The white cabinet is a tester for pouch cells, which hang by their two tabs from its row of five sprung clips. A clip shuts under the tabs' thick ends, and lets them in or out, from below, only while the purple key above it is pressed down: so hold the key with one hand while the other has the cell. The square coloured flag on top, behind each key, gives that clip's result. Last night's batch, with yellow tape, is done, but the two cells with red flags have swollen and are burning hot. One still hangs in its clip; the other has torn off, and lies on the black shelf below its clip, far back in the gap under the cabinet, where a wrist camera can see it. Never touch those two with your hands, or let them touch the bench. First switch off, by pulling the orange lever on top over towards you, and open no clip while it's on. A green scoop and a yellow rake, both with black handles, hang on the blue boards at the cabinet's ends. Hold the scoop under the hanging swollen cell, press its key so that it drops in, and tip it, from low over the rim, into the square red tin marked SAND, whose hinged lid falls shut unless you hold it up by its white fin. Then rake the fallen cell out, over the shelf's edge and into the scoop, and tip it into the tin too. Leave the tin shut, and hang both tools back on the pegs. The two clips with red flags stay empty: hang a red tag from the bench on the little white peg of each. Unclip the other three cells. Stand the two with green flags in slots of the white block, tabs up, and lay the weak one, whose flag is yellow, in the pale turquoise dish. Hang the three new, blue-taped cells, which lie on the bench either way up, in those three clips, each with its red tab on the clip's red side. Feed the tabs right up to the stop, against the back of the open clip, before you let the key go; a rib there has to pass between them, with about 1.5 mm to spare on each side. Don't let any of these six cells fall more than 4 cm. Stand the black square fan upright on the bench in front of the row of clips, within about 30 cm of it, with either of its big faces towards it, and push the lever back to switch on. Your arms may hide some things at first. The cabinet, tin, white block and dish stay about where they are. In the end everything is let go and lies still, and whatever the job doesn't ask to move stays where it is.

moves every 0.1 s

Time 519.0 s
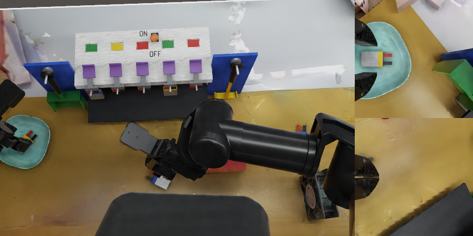C574 R484762288470594515544500590000e577676270 L395763306509599512579501439045e379649236

R522534456495498488500e489515484
R509514481498499495500e496506493
R501503495
hold
hold
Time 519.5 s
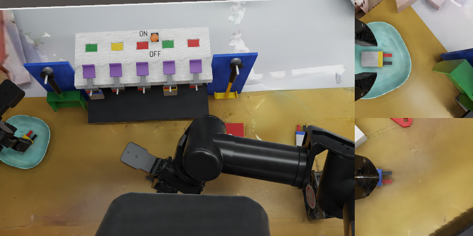C574 R488768279476597511543500590000e575680267 L395763306509599512579501439045e379649236

hold
R500502501500500500540
R499504501500500500540
R499505501500500500539
R498505500500500500521
R499505501500500500509
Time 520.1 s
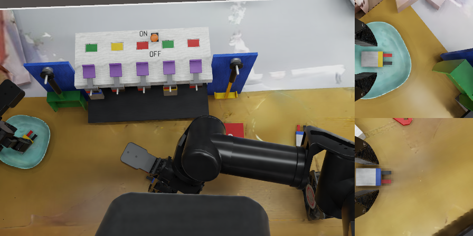C574 R487770280477597511543500590043e574680267 L395763306509599512579501439045e379649236

R498505500
R498507501
R497508501
R498509501
R498509501
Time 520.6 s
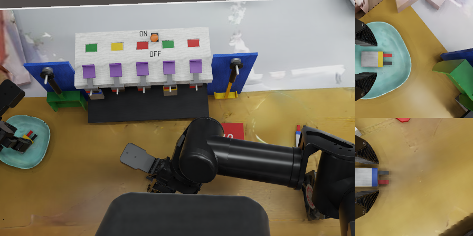C574 R487774280477597511543500590045e573680267 L395763306509599512579501439045e379649236

R498506501
R499502500
hold
hold
R499500501500500500460
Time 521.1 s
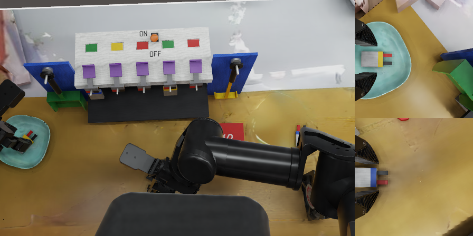C574 R486775280477597510543501590040e572680267 L395763306509599512579501439045e379649236

R499500501500500500460
R500500501501500500464
R501500501501500500468
R500500500500500500468
R500501499500500500468
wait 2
R500494499
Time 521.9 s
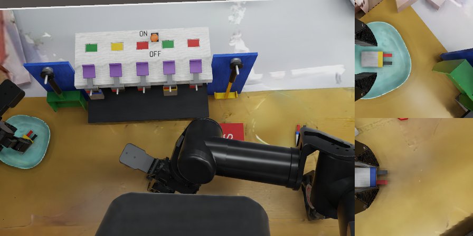C574 R486774280477597511543500590033e572680267 L395763306509599512579501439045e379649236

R500488499
R499485500
R500491502
R500490502
R501487501
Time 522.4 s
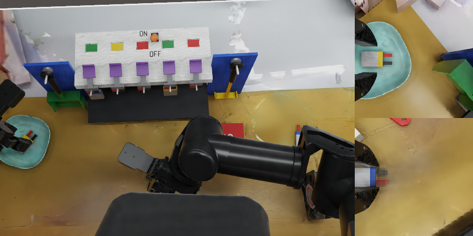C574 R486769280477597511543500590033e573680267 L395763306509599512579501439045e379649236

R499484502
R500490502
R500496502
hold
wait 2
R499499499499501501490e501500499
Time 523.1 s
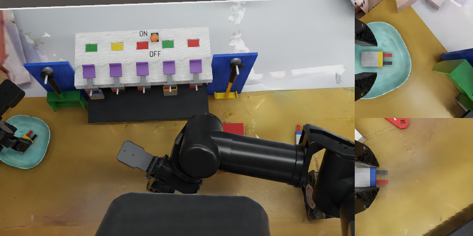C574 R486766280477597511543500590033e574680267 L395763306509599512579501439045e379649236

R494499493495503503490e503502496
R488499484490505507490e505505491
R482498478486507511490e508507486
R479495475483510514490e511509482
R475489474481512516490e513510479
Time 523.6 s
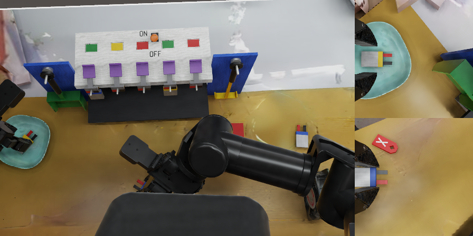C574 R478764271459591494550528582033e577683261 L395763306509599512579501439045e379649236

R473483477479513519490e514510475
R472477483478514522490e515510472
R475473492480516523490e517508470
R480468501481517524490e518507468
R488464509483516525490e519505466
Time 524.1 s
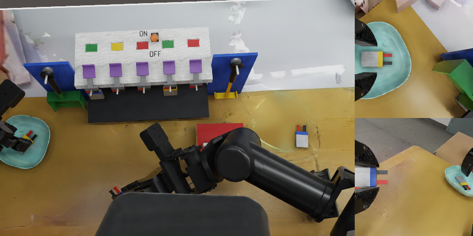C574 R464749266422560482544573552033e584686247 L395763306509599512579501439045e379649236

R497463520486517526490e519503466
R507463527488517525490e520501466
R517465529491516523490e519499467
R525467531494516522490e519497468
R532470529497515520490e518495470
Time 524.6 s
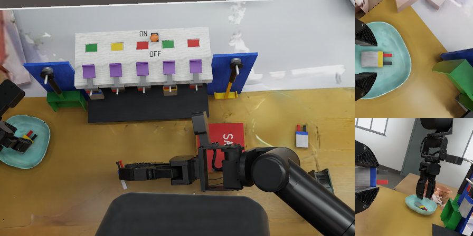C574 R471729280402518500517593531033e593686231 L395763306509599512579501439045e379649236

R535473525499513517490e517494473
R536475522501511515490e514493476
R534479517502509513490e512493480
R530485513502507510490e510494484
R523490508502505506490e507495488
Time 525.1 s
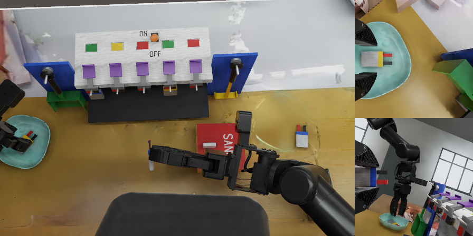C574 R487717288401493516499594533033e599683221 L395763306509599512579501439045e379649236

R514495505501504503490e505497492
R505498501e502498496
hold
hold
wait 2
L516500496498498494500e501502499
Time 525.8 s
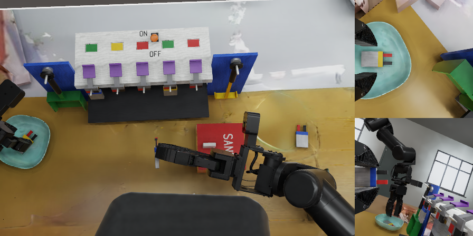C574 R489716289402492518498594534033e600682219 L396763305510599512579499439045e379649236

L557494487494496478500e502506495
L598479481491494460500e503510489
L611459483492493452500e503512485
L592446489494494456500e503510484
L556457495497496470500e502507489
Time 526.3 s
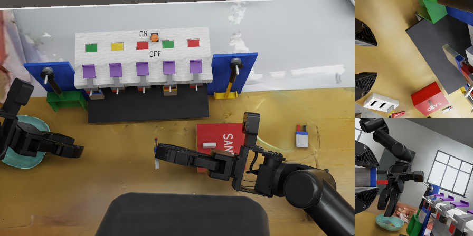C574 R489716289402492518498594534033e600682219 L440746296570572502563440451045e380653231

L521481499499498488500e501503495
L503497499
hold
hold
hold
L535491488498500486500e505510495
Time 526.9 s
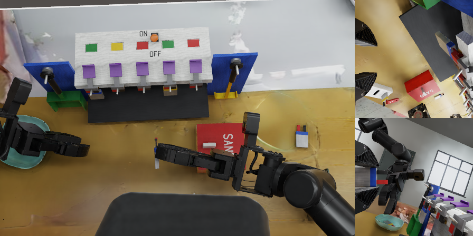C574 R489716289402492518498594534033e600682219 L445743296576565502558434452045e381655229

L600461465493498456500e516530482
L629429453490493435500e527543469
L589434464491491447500e525535468
L531471485496495477500e512515482
L504494498499498495500
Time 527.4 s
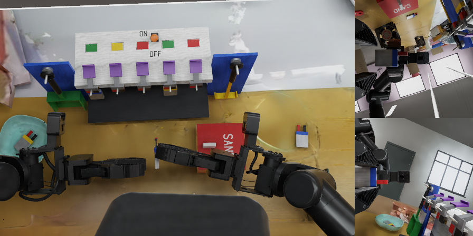C574 R489716289402492518498594534033e600682219 L483719280600500505501406466045e388668219

L499500502
hold
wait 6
L504501501
L508501501500500501500
L510501501
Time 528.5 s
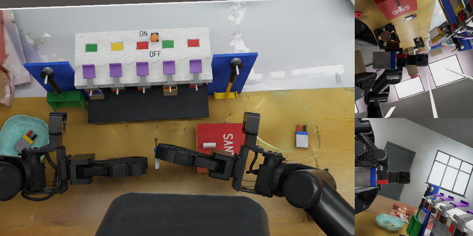C574 R489716289402492518498594534033e600682219 L485720281600501506503406466045e389669219

L510499501499500500500
L507498501
L506498500
L507499500
L507498499
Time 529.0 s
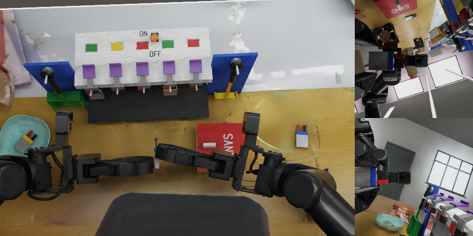C574 R489716289402492518498594534033e600682219 L488720281600501506503406467045e390670220

L507498500
L507499500
L506498500
L503498499
L501498500
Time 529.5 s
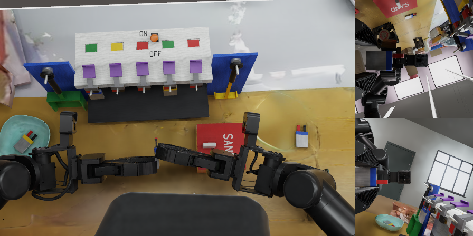C574 R489716289402491518498594534033e600682219 L490720281600501506503406467045e391671220

L501499500500500500460
L501499500500500500460
L501499499501500500464
L500500499501500500468
L500500499500500500468
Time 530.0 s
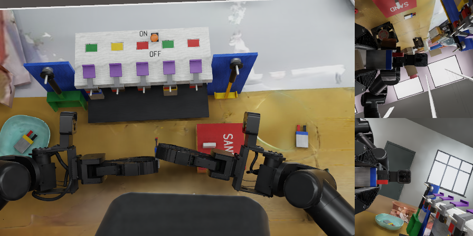C574 R489716289402492518498594534033e600682219 L490720281600501507503406467033e391671220

L500500499500501500468
hold
hold
hold
hold
R500500500500500500514
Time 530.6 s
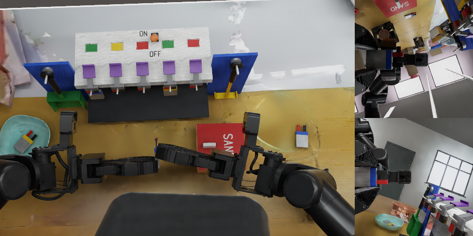C574 R489716289402492518498594534033e600682219 L490720281600501506503406467033e391671220

R500500500500500500513
R500500500500500500511
R501501501500500500505
hold
hold
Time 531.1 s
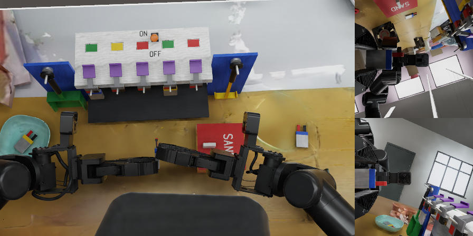C574 R489716288402491518498594534044e600682219 L490720281600501506503406467033e391671220

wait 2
R505501500
R509501499
R509502499
R508501500
R508500500
